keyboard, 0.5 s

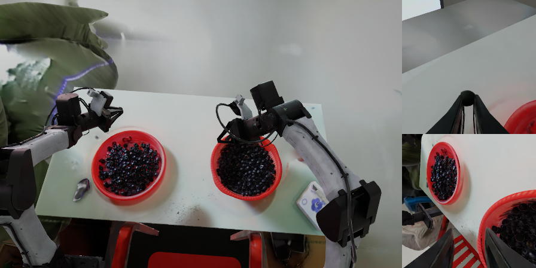R 81 726 329, -70 72 -1, 69 67 27, 36. L -294 826 486, 61 50 61, 75 -12 -65, 14. Camera 909, 1 90 43, 100 -1 0

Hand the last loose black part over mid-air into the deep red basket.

R> a34 f1 w10 k5 j12 L> d34 r23 s34 i5 e10 l7 x7
